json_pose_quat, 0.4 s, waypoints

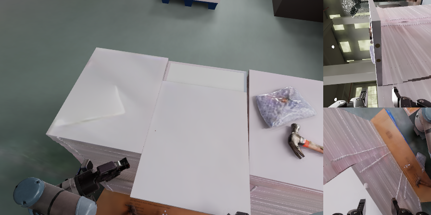R 228 -166 69, 43 2 -90, -78 52 -36, 44. L 352 189 31, 65 -76 0, 7 5 -100, 45. Camera 132 10 768, 55 12 -83, 21 -98 0
{"right": {"position": [0.228, -0.166, 0.069], "rotation": [0.197, -0.481, 0.848, -0.097], "gripper": 0.044}, "left": {"position": [0.352, 0.189, 0.031], "rotation": [0.275, -0.217, 0.672, -0.653], "gripper": 0.045}}

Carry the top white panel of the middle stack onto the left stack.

{"right": {"position": [0.265, -0.257, 0.063], "rotation": [0.143, -0.203, 0.951, 0.187]}, "left": {"position": [0.352, 0.188, 0.031], "gripper": 0.044}}
